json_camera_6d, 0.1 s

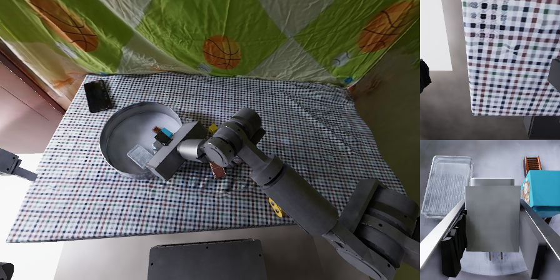R -159 23 549, -58 0 81, 58 -71 41, 31. L -526 98 443, -8 48 87, 99 -2 11, 96. Camera 580, 7 -46 -88
{"right": {"position": [-0.159, 0.023, 0.549], "rotation": [-0.575, -0.709, -0.409, 0.575, -0.705, 0.415], "gripper": 0.031}, "left": {"position": [-0.526, 0.098, 0.443], "rotation": [-0.070, -0.877, 0.475, 0.994, -0.021, 0.107], "gripper": 0.096}}

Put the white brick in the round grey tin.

{"right": {"position": [-0.159, 0.028, 0.559], "rotation": [-0.577, -0.708, -0.407, 0.575, -0.706, 0.414], "gripper": 0.028}, "left": {"position": [-0.526, 0.098, 0.443], "rotation": [-0.070, -0.877, 0.475, 0.994, -0.021, 0.107], "gripper": 0.096}}
